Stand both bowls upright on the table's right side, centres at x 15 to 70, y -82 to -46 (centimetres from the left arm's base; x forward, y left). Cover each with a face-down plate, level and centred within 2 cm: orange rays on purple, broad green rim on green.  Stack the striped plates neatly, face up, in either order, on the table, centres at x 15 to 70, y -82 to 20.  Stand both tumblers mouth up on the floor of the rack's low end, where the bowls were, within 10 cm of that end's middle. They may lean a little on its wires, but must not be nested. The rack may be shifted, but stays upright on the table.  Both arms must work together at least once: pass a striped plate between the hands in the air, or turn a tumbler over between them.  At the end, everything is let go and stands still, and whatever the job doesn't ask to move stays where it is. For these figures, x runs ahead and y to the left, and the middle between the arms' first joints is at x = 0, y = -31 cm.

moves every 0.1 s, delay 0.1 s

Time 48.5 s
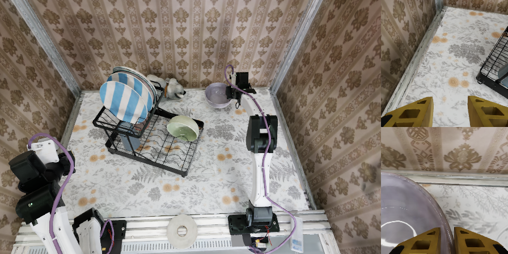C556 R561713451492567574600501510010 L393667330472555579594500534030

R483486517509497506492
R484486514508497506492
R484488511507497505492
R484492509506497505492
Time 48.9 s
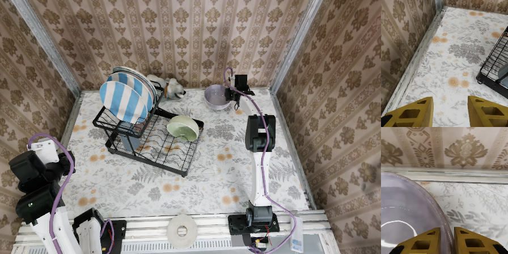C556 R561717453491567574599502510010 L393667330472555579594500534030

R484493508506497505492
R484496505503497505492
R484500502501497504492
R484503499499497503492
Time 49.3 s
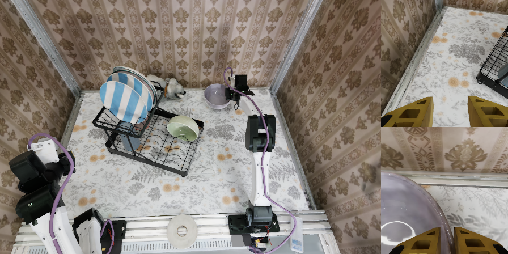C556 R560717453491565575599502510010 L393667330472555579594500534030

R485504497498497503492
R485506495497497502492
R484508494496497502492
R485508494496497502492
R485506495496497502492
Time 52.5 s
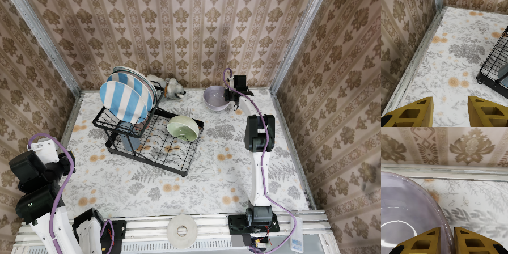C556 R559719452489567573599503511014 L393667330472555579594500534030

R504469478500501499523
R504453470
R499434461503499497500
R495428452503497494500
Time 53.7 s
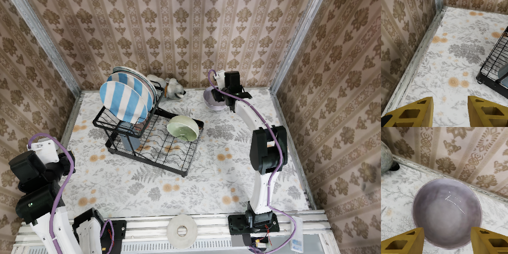C556 R539685428484558580590476535040 L393667330472555579594500534030

R478461467513488475500
R480467467513489476500
R490477474510493480500
R490481473510494480500
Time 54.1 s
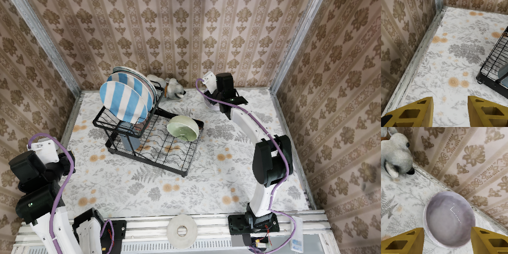C556 R529675418481550584577455544040 L393667330472555579594500534030

R488482471511494479500
R493485474509496482500
R489483472511494481500
R487482471513494480500
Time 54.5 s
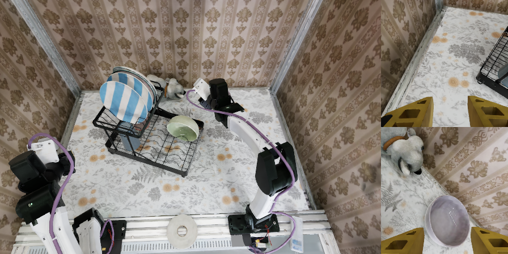C556 R522672411480546586564440547040 L393667330472555579594500534030

R494488475510496483500
R490488473512495483500
R488489471513495481500
R495492476511497484500
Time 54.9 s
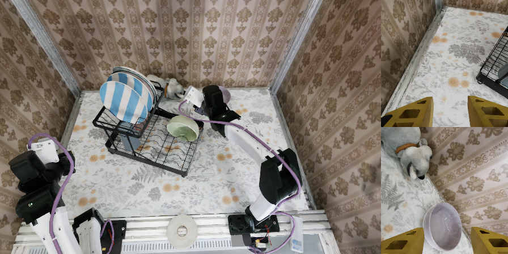C556 R515670403477541588550427547040 L393667330472555579594500534030

R491492474512496483500
R490493472514495482500
R496496475512498485500
R492497472513497484500
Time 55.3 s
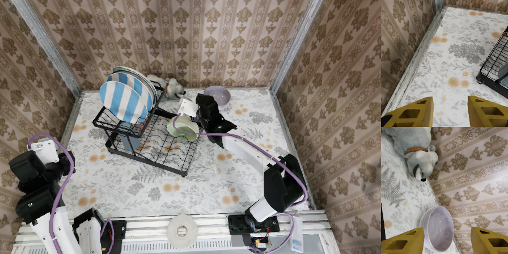C556 R509670394474536590534416543040 L393667330472555579594500534030

R491498472515497483500
R496498476513498485500
R494500473513498485500
R494501471515498485500
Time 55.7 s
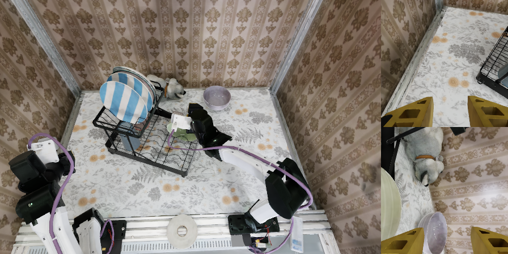C556 R502673386470530590518409537040 L393667330472555579594500534030

R498502473514499486500
R499504470514498486500
R502503468515499486500
R505502468515500487500
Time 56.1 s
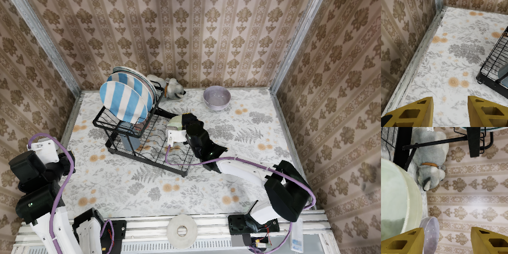C556 R498678376466525591502404527040 L393667330472555579594500534030

R506503465516499487500
R509504464516500487500
R512504465516501487500
R508509478514501488500
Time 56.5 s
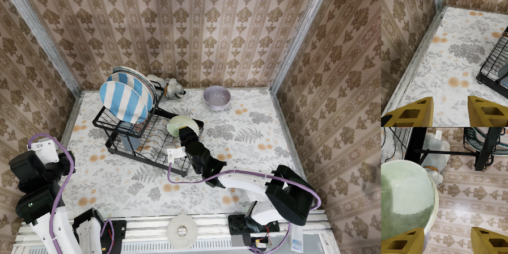C556 R496683364462518591488402515040 L393667330472555579594500534030

R506511492511501489500
R506511500508502491500
R504511507505502493500
R504508511504503496500
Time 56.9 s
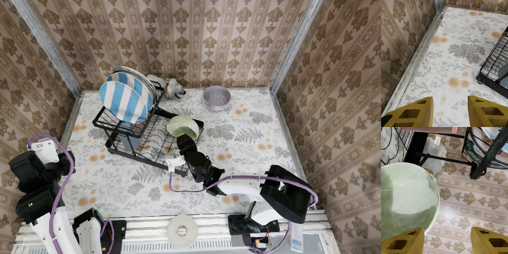C556 R494685360459512591480402504040 L393667330472555579594500534030

R503505513503503498500
R502502514502502499500
R500497512
R499494512503501501500
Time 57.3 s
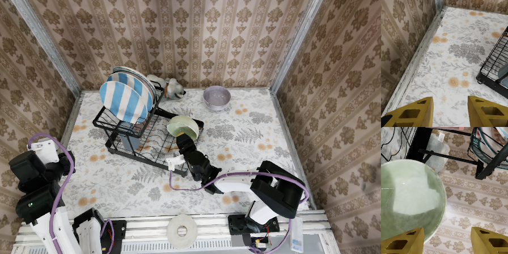C556 R494688363461512591477403503040 L393667330472555579594500534030

R499495508
R503500504501501499500
R506502501500502498500
R508502500500503498500
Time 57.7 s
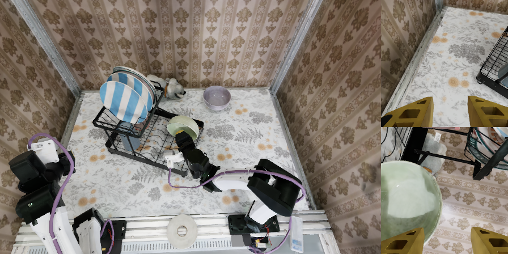C556 R493687365461510592479402502040 L393667330472555579594500534030

R508502500500503498500
R508502500
R507502500
R507502500
R507502500
R507502500
R507502500
R507502500
R507502500
R507502500
R506502500
R505502500
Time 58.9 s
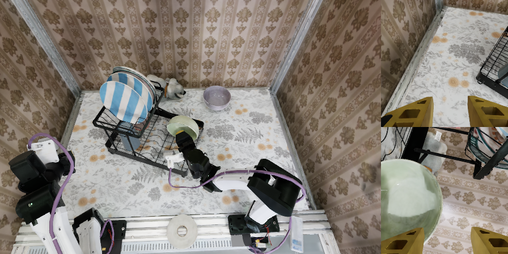C556 R494687365462510592478403502040 L393667330472555579594500534030

R503501500
R502502500
R502502500
R502502500
R501501499
R501501499
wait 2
R496501514500498501500
R492502528500497502500
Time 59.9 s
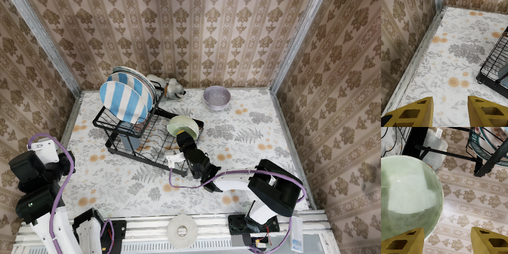C556 R495687366463510592477403502040 L393667330472555579594500534030

R490501527500496502500
R482501531500495502500
R479499531501494503500
R481498527501494503500
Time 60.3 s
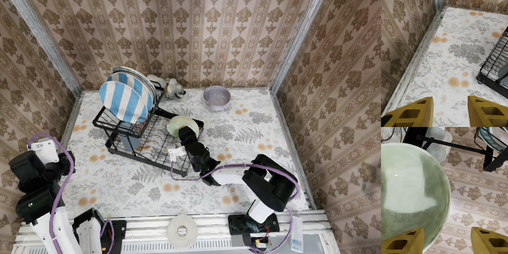C556 R496689374466512593477403504040 L393667330472555579594500534030

R482501525501495502500
R481501521502494502500
R479500521502494502500
R481500519502495502500
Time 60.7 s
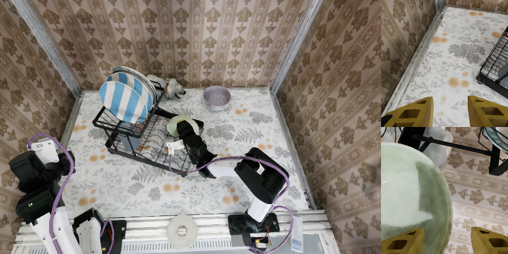C556 R494691381465513593477403505040 L393667330472555579594500534030

R483498517502495502500
R483498515502496502500
R484499514502496502500
R485501513502496502500
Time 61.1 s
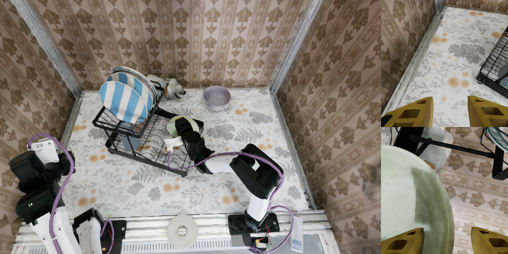C556 R492691385464512593477403504040 L393667330472555579594500534030

R486501512502496502500
R489499508501497502500
R491496503500498502500
R491495502500497502500
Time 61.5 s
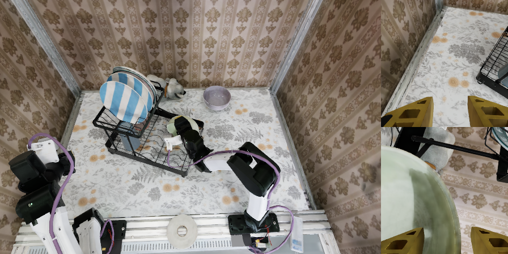C556 R492692387465513593476403505040 L393667330472555579594500534030

R491495502500497502500
R490496502500497502500
R491496502500497502500
R491496502500497502500
R490496502500497502500
R491495502500497502500
R491495502500497502500
R490496502500497502500
R491496502500497502500
R491496502500497502500
R490496502500497502500
R491495502500497502500
R491496502500497502460
R490496502500497502460
R491493503501498502483
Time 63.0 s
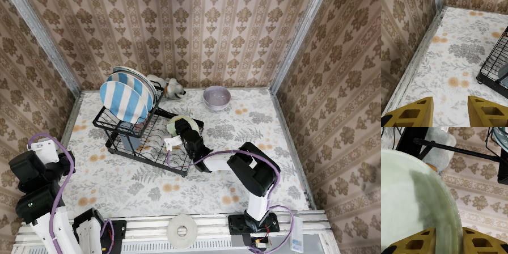C556 R490692386462513592477403505013 L393667330472555579594500534030

R500498506501501499493
R500497506501501499493
R500497506501501499493
R500488506505501501493
R501478506509502503493
R502481504511502501493
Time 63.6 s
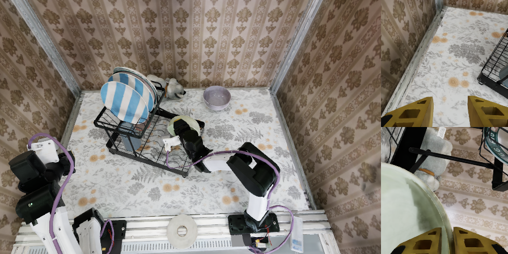C556 R489692386461513591478403504008 L393667330472555579594500534030

R503483503513502500493
R503482502516502500493
R503480502517503500493
R502479501518503500493
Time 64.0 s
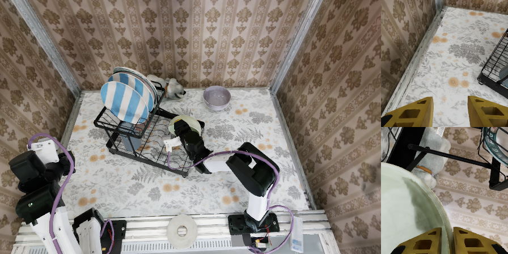C556 R490691386461509592475403499008 L393667330472555579594500534030

R502478500518503500493
R502478499519502500493
R501477498519501501493
R500471498516501501493
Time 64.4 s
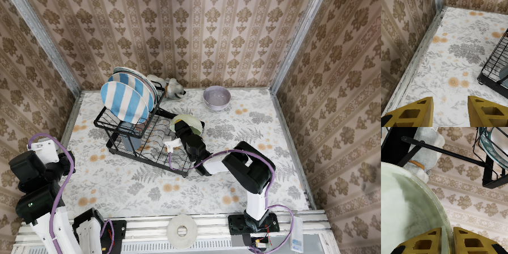C556 R491691385462502592471405490008 L393667330472555579594500534030

R499465499513501501493
R498456500512500503493
R498447501513500506493
R498438502513500508493
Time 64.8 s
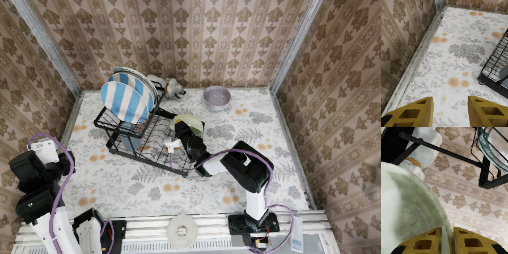C556 R491690385461500592468406486008 L393667330472555579594500534030

R498429503514500509493
R500419502514502513493
R500424503514502513493
R504421501514503515493
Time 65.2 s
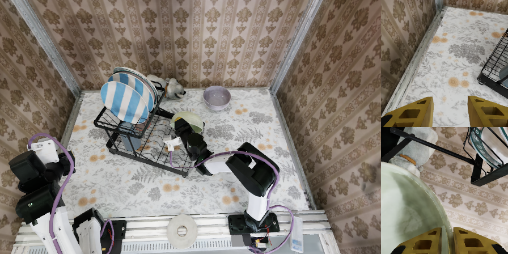C556 R491684385462499592468407485008 L393667330472555579594500534030

R514419495511505520493
R513428495509505519493
R521421490508507524493
R529433488508508524493
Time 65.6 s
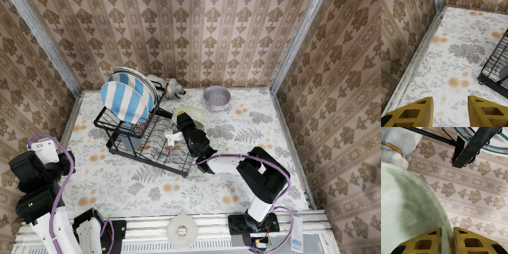C556 R495674385468495594474405486008 L393667330472555579594500534030

R537446486506508524493
R542459484506508523493
R533472488505506517493
R534476490504507517493
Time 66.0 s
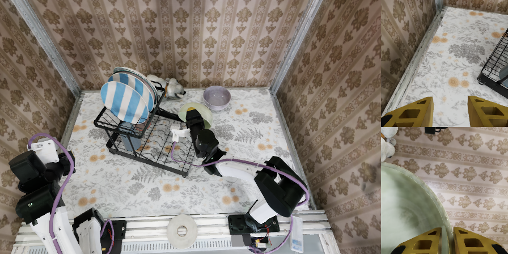C556 R506665381478491597487402488008 L393667330472555579594500534030

R536473490505506519493
R543469486506507522493
R533466489507506520493
R531460497507506523493
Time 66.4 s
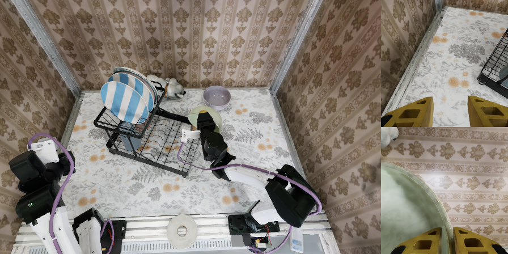C556 R518665379487493599496400493008 L393667330472555579594500534030

R531459504506505526493
R525463505506504523493
R521465516504503524493
R513467527502501527493
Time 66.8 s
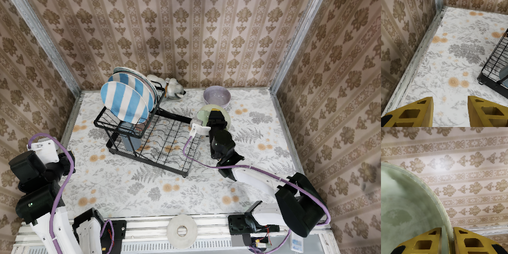C556 R528664380498496600509400496008 L393667330472555579594500534030

R507465526503499524493
R506470531502500525493
R505479534500499525493
R502482532500499522493
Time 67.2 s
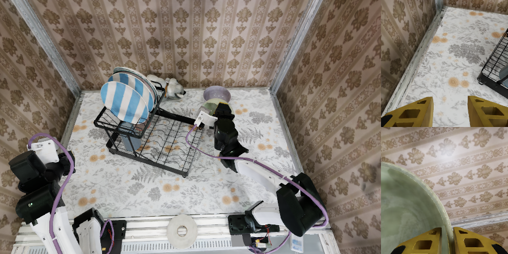C556 R535662388506502600526403501008 L393667330472555579594500534030

R509481532501501524493
R512479533501503526493
R508474527504502523493
R512474528505504525493
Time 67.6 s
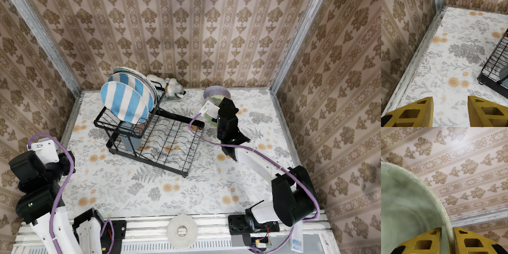C556 R541666396511514598541409508008 L393667330472555579594500534030

R516478529505505527493
R511477526506504522493
R515478528506506523493
R517480529505507525493
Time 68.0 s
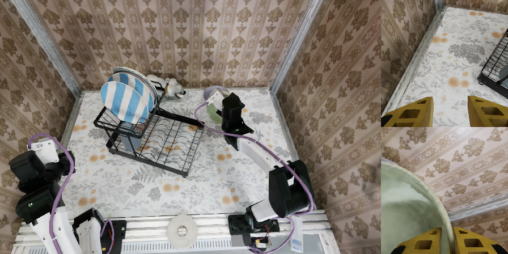C556 R549668402518522596555417509008 L393667330472555579594500534030

R511476526507505522493
R515478527507507524493
R518482529507509525493
R511479527508506521493
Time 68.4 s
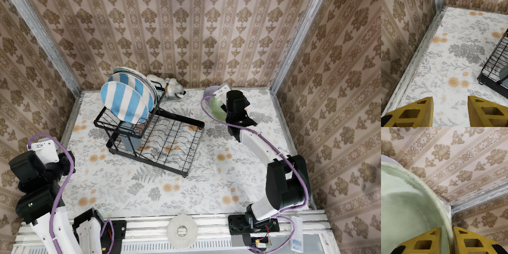C556 R556671407523531592568427507008 L393667330472555579594500534030

R516483528508508522493
R519485528507510524493
R513481527508507521493
R517484528508509522493
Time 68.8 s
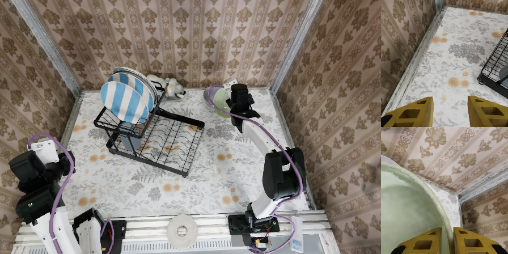C556 R564674413529539587579439501008 L393667330472555579594500534030

R520488528508511523493
R513485527509508520493
R517489528509510521493
R520492528508512522493
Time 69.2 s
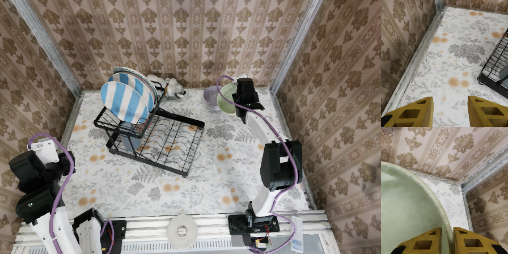C556 R572678417533547582587451493008 L393667330472555579594500534030

R514488527509509519493
R519491528509512519493
R522495527508513521493
R515491526509510518493
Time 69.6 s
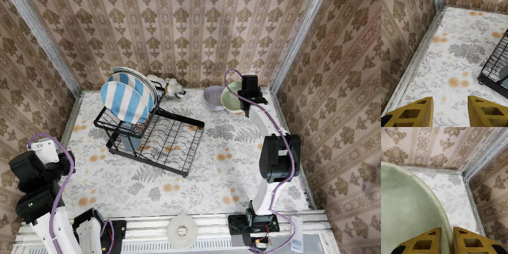C556 R579683421536554576591463483008 L393667330472555579594500534030

R520496524509513518493
R523500522508515519493
R516496523509512517493
R521499522510514517493
